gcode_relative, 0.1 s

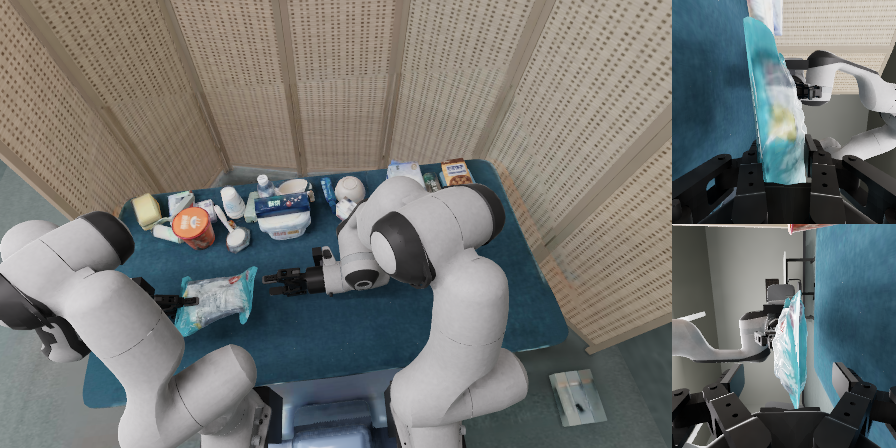R 303 157 140, -7 100 -4, 0 -4 -100, 78. L 261 359 140, 9 -100 -3, 1 -3 100, 30. Camera -87 -34 1098, 52 0 -86, -4 -100 -2

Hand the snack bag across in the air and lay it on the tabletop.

T1 G91 G1 X-2.4 Y-1.1 Z1.0 A0.7 B0.0 C0.2 S78.0
T2 G91 G1 X0.9 Y-0.8 Z3.1 A-0.7 B-0.1 C-0.3 S29.8
